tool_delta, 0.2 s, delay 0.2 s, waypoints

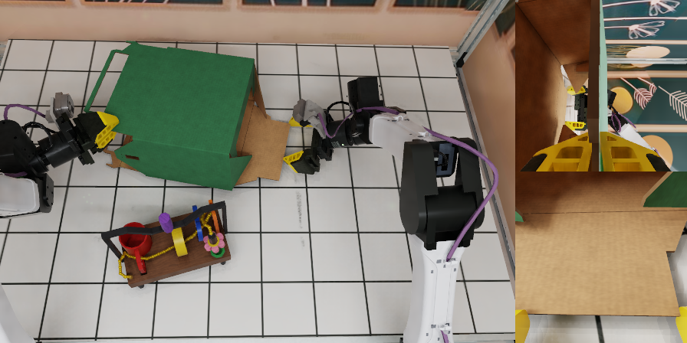R 115 837 486, -84 52 12, 16 3 99, 92. L -244 735 458, 83 1 56, 1 -100 1, 3. Camera 859, 4 90 44, 100 -5 0

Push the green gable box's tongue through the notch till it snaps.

R497503503500501497501 L511500493500505499497
